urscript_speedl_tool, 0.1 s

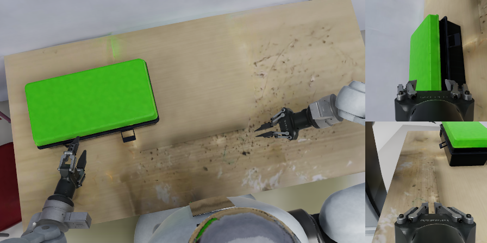R 218 1214 214, -73 67 -14, -19 0 98, 13. L -283 1178 172, 14 45 88, 11 88 -47, 65. Camera 1343, 0 98 20, 100 0 0

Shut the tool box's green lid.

halt
